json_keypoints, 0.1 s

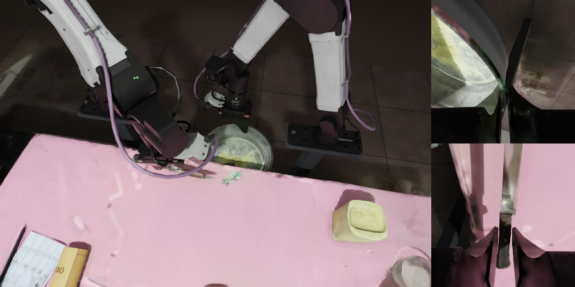R 172 -107 67, 9 21 -97, 100 -2 9, 18. L -48 84 -59, 30 0 -95, -95 4 -30, 6. Camera 409 71 637, -48 -8 -87, -17 99 0
{"right": {"points": [161.0, -132.1, 184.4, 153.0, -107.0, 65.8, 190.4, -107.6, 69.1]}, "left": {"points": [-84.7, 84.6, 55.4, -60.6, 84.8, -62.9, -36.0, 83.8, -55.0]}}

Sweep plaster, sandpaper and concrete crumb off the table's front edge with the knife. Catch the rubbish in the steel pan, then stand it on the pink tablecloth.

{"right": {"points": [172.0, -169.3, 181.8, 165.1, -144.6, 64.1, 185.1, -144.0, 64.8]}, "left": {"points": [-84.7, 84.5, 55.4, -57.8, 84.7, -62.0, -38.8, 83.9, -55.9]}}
